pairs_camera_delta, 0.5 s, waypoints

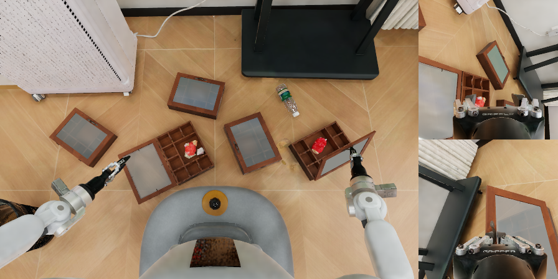R 579 40 1002, 27 -59 76, 33 80 50, 8. L -322 84 954, 49 -51 71, 50 -50 -71, 71. Camera 1215, -2 -28 -96

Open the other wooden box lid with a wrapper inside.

R: position x=+40 y=+57 z=-18 rotation rx=+19.0 ry=-9.2 rz=+3.0 grip=-8 | L: position x=+0 y=+0 z=+1 rotation rx=-0.1 ry=+0.1 rz=+0.0 grip=+1
